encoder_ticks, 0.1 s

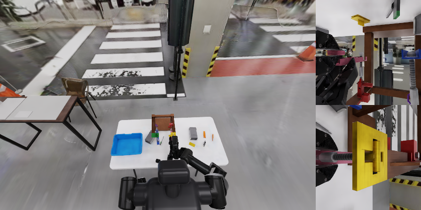R joints -22 -30 54 -107 -59 20 -59, 518 -80 144, 85 0 -53, 0 -100 0, 26. L joints -13 6 -73 -75 125 -53 -31, 449 -72 115, 97 -24 0, 0 0 100, 9. Camera -84 47 1376, 65 1 -76, -2 -100 -3
1798,1707,2661,836,1379,2272,1377,26,1905,2113,1214,1196,3473,1447,1696,9

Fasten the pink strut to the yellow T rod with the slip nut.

1798,1707,2661,836,1379,2272,1377,0,1899,2110,1216,1203,3477,1451,1694,0
